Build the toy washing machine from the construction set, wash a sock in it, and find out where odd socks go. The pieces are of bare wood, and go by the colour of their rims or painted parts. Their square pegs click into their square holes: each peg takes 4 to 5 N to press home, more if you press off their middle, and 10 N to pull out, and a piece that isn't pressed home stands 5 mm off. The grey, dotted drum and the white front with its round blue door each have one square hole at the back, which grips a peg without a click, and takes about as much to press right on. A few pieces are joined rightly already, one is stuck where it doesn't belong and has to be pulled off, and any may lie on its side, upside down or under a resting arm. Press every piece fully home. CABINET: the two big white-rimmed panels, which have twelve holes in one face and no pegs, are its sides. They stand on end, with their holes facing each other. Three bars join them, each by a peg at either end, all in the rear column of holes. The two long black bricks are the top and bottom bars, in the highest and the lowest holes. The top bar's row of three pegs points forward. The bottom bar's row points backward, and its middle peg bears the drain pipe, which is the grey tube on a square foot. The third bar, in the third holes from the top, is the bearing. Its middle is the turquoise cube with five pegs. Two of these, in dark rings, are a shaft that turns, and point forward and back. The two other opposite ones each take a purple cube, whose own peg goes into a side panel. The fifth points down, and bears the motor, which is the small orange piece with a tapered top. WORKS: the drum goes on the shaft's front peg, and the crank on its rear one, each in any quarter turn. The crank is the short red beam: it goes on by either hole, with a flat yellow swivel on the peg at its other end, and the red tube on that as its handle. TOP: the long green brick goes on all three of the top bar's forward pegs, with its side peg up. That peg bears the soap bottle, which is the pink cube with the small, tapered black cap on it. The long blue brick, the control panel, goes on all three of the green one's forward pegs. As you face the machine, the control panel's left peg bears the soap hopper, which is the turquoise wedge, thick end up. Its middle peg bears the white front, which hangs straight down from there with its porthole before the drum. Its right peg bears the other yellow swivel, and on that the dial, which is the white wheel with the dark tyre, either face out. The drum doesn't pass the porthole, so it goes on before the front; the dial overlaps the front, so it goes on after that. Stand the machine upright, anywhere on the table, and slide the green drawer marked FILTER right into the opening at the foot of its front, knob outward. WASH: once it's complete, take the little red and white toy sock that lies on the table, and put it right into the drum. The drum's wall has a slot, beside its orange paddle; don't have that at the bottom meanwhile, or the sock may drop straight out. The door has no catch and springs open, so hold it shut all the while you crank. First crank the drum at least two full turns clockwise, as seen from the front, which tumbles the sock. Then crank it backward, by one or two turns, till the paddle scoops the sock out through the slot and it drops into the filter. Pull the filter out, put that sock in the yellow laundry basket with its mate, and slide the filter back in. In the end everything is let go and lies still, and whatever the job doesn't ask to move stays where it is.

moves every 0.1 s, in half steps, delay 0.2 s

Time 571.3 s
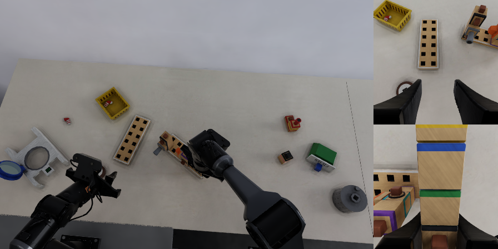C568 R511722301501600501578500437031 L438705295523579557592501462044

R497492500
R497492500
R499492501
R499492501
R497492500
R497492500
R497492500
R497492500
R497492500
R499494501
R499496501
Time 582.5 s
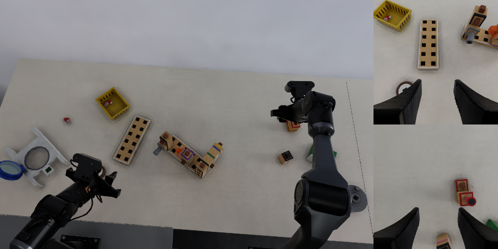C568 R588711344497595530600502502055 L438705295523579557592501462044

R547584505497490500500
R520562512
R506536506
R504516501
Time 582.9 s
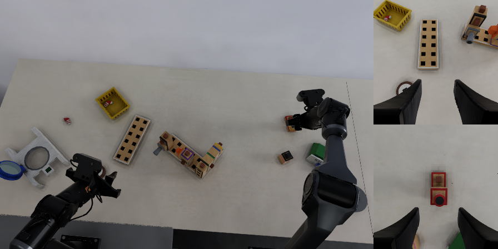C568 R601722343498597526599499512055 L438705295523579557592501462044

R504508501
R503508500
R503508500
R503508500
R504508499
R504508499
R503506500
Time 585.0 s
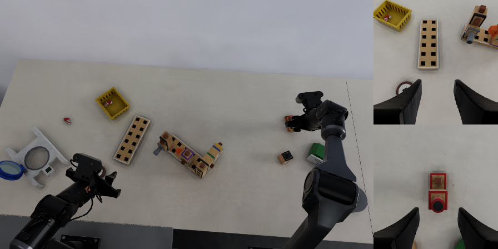C568 R602726343496596526599500512055 L438705295523579557592501462044

R489536511
R490530513
R490522510
R490516510
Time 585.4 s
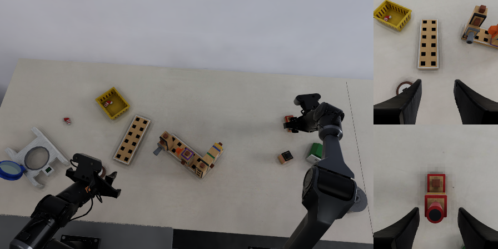C568 R602732344497596526599501511055 L438705295523579557592501462044

R491514511
R491514511
R491512511
R490508513
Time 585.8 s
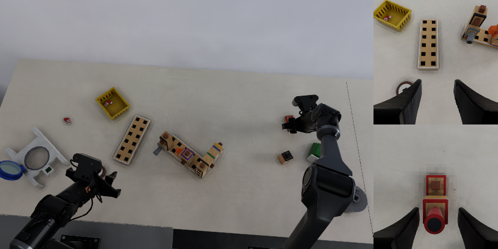C568 R602735345496597526599501511055 L438705295523579557592501462044

R491504514
R493500513
R493496510
R493494510
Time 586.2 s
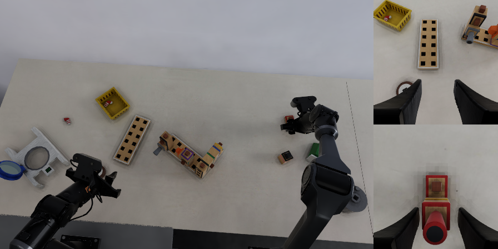C568 R602738345496597525599501511055 L438705295523579557592501462044

R493492510
R493492510
R493492510
R493492510
R493492510
R493492510
R493492510
R494494508
R496496504
hold
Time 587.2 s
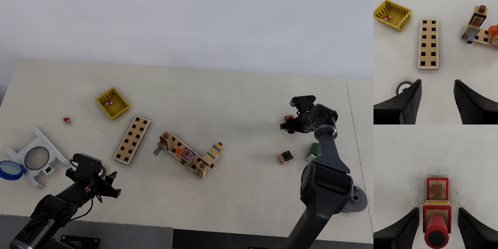C568 R601738346496597526599501512055 L438705295523579557592501462044

hold
hold
R500500500500500500460
R500500500500500500460
R500500500500500500460
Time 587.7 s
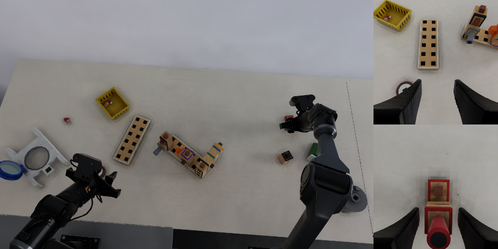C568 R601737347496596526599501512048 L438705295523579557592501462044

R500500500500500500470
R500500500500500500470
R500500500500500500470
hold
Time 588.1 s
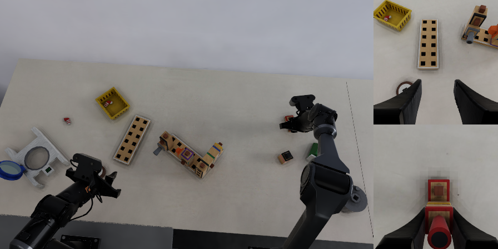C568 R601737347496596526599501512031 L438705295523579557592501462044

hold
R493470496
R487440490497502500490
R447438468494506503490
R412444449491510503490
R382460433489514503490
R367474423484518504490
R364480420486522503490
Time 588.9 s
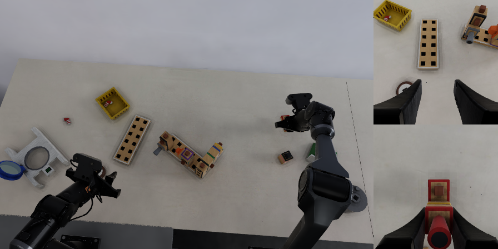C568 R591729342495597523600503509031 L438705295523579557592501462044

R365484422489524500490
R368488416492524497490
R371490413493526496490
R381490406496526496490
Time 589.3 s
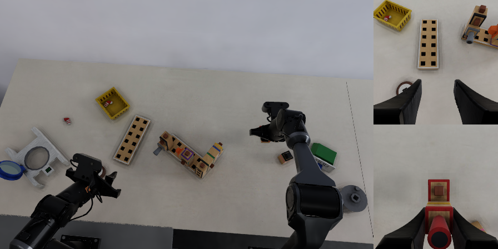C568 R567726330495599516600505499031 L438705295523579557592501462044

R387492401497528494490
R398494390502528493490
R407496381504530493490
R420498372506530494490
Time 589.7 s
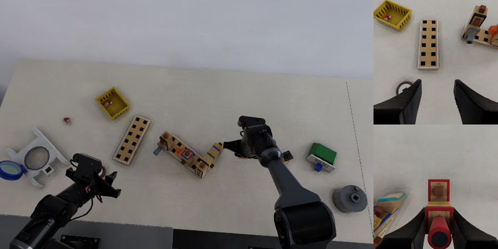C568 R546725314500599512599502485031 L438705295523579557592501462044

R431502366510530496490
R450506362511532497490
R462510361514532497490
R478522371514530497490
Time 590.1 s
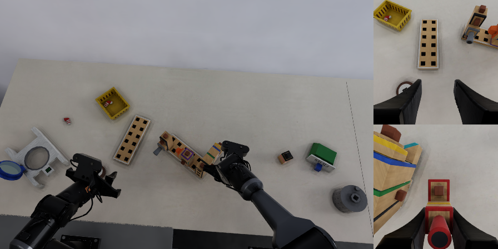C568 R531725292505599515596500470031 L438705295523579557592501462044

R488532381514530497490
R494552416511522495490
R498568446509516494490
R502554479504508496490
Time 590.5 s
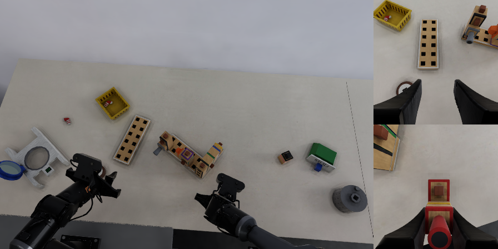C568 R525728270509597520590501456031 L438705295523579557592501462044

R506536492501504496490
R511520497
R514516497500500494490
R516516499500500494490
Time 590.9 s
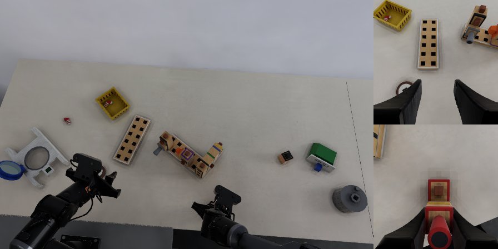C568 R523735266510597523587503451031 L438705295523579557592501462044

R516516499500500494490
R516512499500498494490
R516510499500498494490
R517508497500500494520
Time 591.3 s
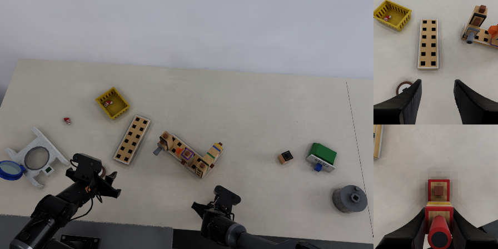C568 R523737266510597523587503451031 L438705295523579557592501462044

R517506497500500494520
R517506497500500494516
R516506496499498493500
R514506497499498493500
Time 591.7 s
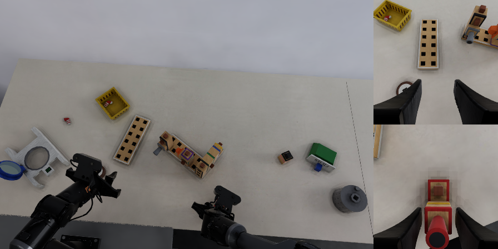C568 R523737266509597523587503451048 L438705295523579557592501462044

R514506497500498494500
R514506497500500494500
R514506497500500494500
R516506499500500494500
R516506499500498494500
R514506497499498493500
R516506496499498493500
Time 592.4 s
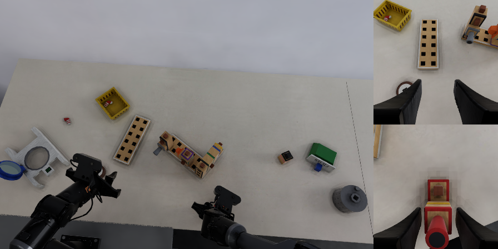C568 R523737266510597523587503451049 L438705295523579557592501462044

R516506496500500494500
R514506497500500494500
R514506497500500494500
R517506497499498493500
R516504499499498493500
R516506499500498494500
R514506497500498494500
R516506496500500494500
R517506497499500493500
R517506497499498493500
R516506499499498493500
R514506497500500494500
R516504496500500494500
R516504496500500494500
R516504499499498493500
R517504497499498493500
R517504497500498494500
R516506499500500494500
R517506497500500494500
R517504497500500494500
R513484493499498493500 L505498531503498500540
R509464489500500494500 L512498564508496500540
R507448485 L521510605513494499529
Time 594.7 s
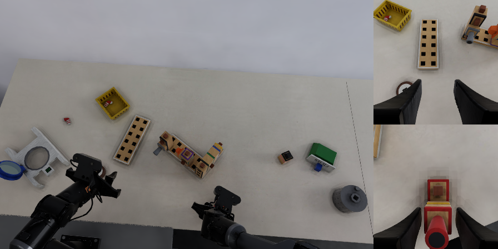C568 R523737266510597523587503451049 L438705295523578557592501462051

R503440483 L526524631516494499509
R503440483 L530544640514496497500
R504440485 L533558641516500496500
R504440485 L533574632514502495500
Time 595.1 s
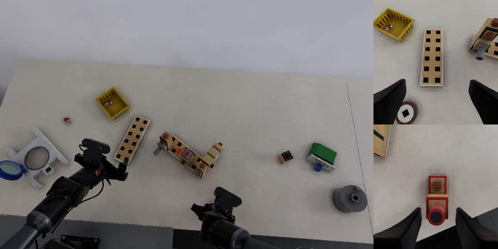C568 R523730264510597524587503451049 L441710310521577560593503464087

R504440485 L532586622513502493500
R507458487 L528584598511504492500
R509478492 L526578578510504490500
R510492496 L516546548507504493500
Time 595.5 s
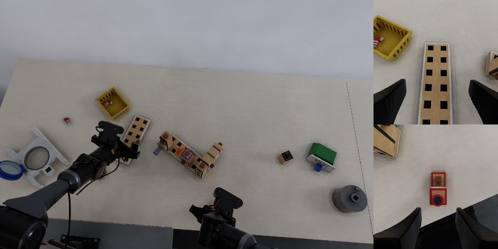C568 R521720262511597524587503451049 L446724330523574564593502464087

R509496497 L509516527506502494500
R509496497 L505498514
R509496497 L504492510
R510496499 L503494509
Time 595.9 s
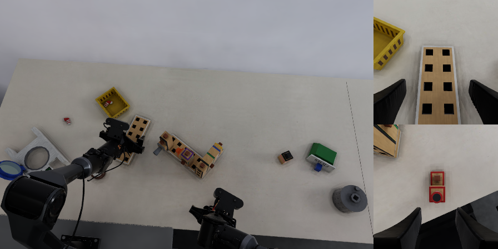C568 R522719262511597524587502451049 L448733337526572565593500462087

R508496500 L501494507
R508496500 L501494507
R509496497 L501494507
R510496499 L503494509
R508496500 L503494509
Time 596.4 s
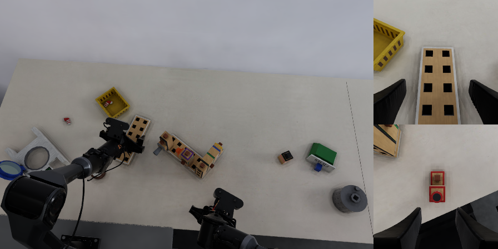C568 R521719262511597524587502451049 L448733337526571565593500462087

R508496500 L503494506
R508496500 L503496506
R510496499 L503496506
R510496499 L503496506
R507498499 L503496506
R506498500 L503496506
R506498500 L503496506
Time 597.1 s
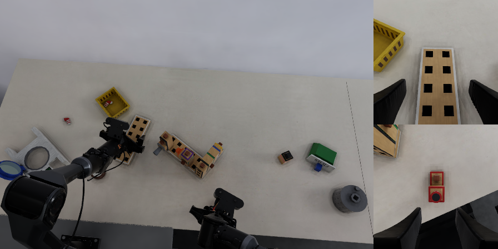C568 R522719262511597524587502451049 L448733337526571565593500462087

R506498500 L503496506
R506498500 L503496506
R506498500 L501498504
R506498500
hold
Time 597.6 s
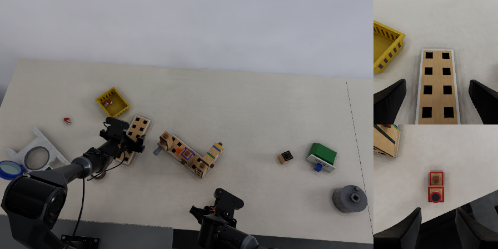C568 R522719262512596523587501451049 L448732338527571566593500462087

hold
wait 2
L508512511
L515522521
L517524523
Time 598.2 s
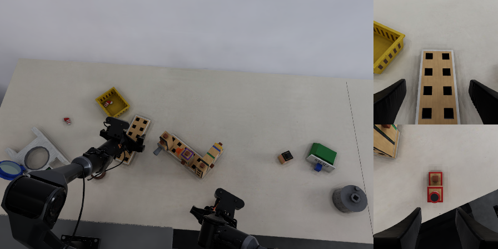C568 R522718261512596523587501451049 L449733338527570566593500462087

L514522520
L514520517
L510514513
L510512510
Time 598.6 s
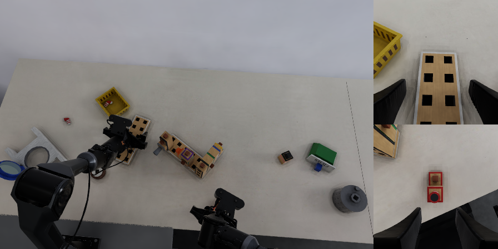C568 R522718261512596523587501451049 L450737342526571566593499463087

L510510510
L510510510
L510510510
L508508509
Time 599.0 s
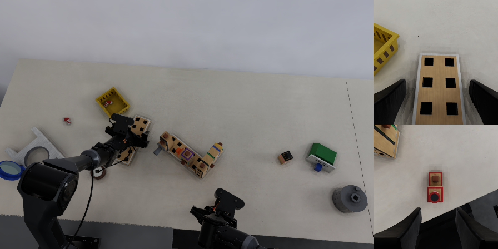C568 R522718261512596523587501451049 L451739344526571566593499463087

L508508506
L508504503
L506502500
L506498500
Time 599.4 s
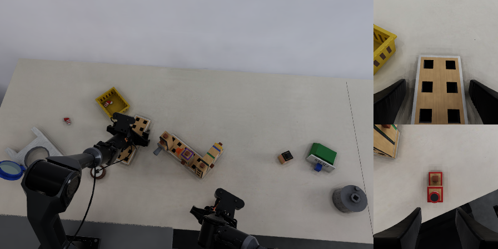C568 R522718261512596523587501451049 L451741346526571566593499463087

L504498499
L504500499
L504500499
L504500499
L504500499
L504500499
L504498499
L504498499
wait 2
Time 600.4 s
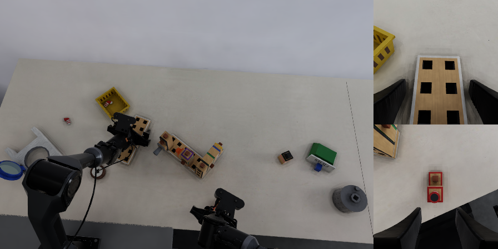C568 R522718261512596523587501451049 L452741346526571566593500463087

hold
L501500499501500501460
L500500500500500500460
L500500500500500500460
L500500500500500500460
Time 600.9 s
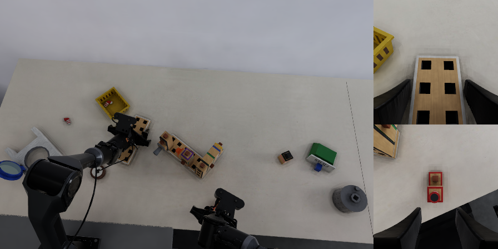C568 R522718261512596523587501451049 L452741346526571566593500463068

L499500499500500500460
L500500500500500500460
hold
hold
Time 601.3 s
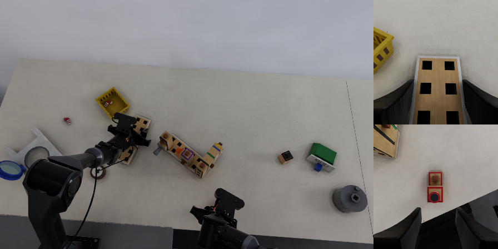C568 R522718261512596523587501451049 L452741346526570566593500463063

R491494503493510513539 L500464500
R484486507485520525539 L501428501500498497490
R472476514474532542524 L510382513506486483490
R454468519469540555505 L519352526512476469490
R446462525469544563500 L528334523511466453490
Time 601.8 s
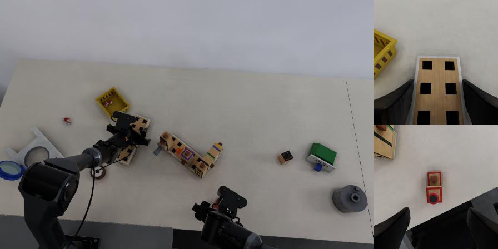C568 R523717262508598518584503445084 L452736346526571566593500464063

R443460527469548566500 L532326513507460444490
R443458527469548566500 L536348488495458435490
R442458529469548566500 L539370471485458430490
R442454532469548566500 L543414450470462429490
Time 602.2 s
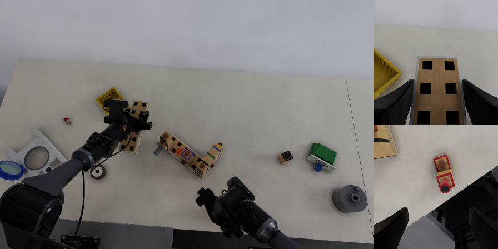C568 R517713264481598500564513424086 L457710350529560575596479480063

R441454534468550567500 L546442438460464430490
R444454537466550566500 L552468427453468431490
R450456535465548565500 L555480422447470434490
R456458535467546560500 L561484416446474436490
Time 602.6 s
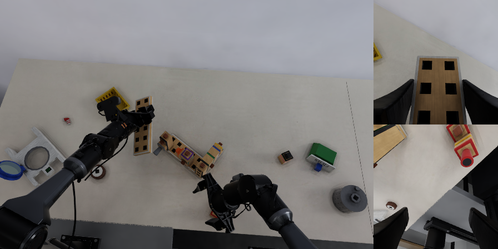C568 R509705269446584496535518408086 L464697342535560572583444507063

R461460538469544558500 L565486412442478437490
R471466539475540549500 L568488406440480438490
R478470538478536544500 L568492401437482441490
R488480528485524528500 L565500392431482447490
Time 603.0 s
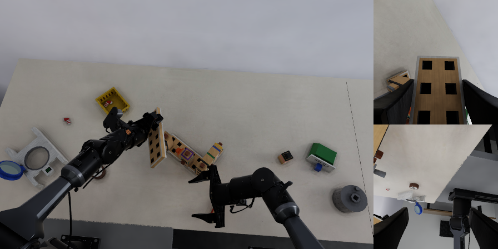C568 R502699274422562499507508401086 L474695330546566559557426537063

R493490518490514515500 L564506388427484451490
R497498511493506507500 L556522382423484458490
R498502507493504504500 L550536379420486463490
R498502507494504503500 L537550378418486470490
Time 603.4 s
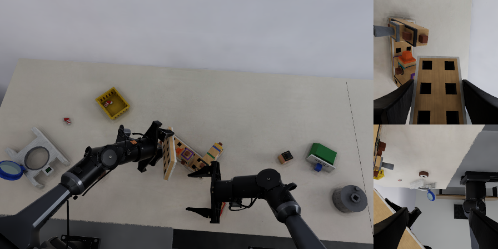C568 R500696277414551505496503400086 L485696314560569540530433568063

R498500507496504504500 L529558377418486476490
R498500507496506504500 L519562384424488485490
R498500507494504503500 L512564391428488492490
R500500508494504503500 L504556404436490495490
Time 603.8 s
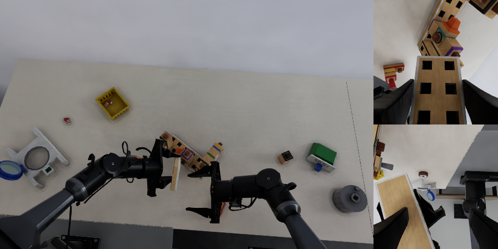C568 R500696277414551505496502400086 L491704296569571517514463592063

R500500508494504503500 L501550412442490498490
R500500508497504503500 L499530439460494499490
R500502508497504503500 L502514462476498498490
R500502508497504503500 L502504479487500498490
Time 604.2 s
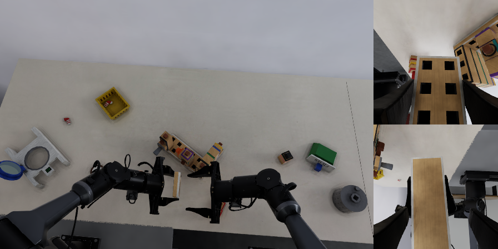C568 R500696277414551505496502400086 L491713282569572500507493600063

R500502508494506503500 L500502483490502498490
R500502508494506503500 L500502483490502498490
R500502508494506503500 L500502483490502498490
R500502508496504501500 L500502483493502498490
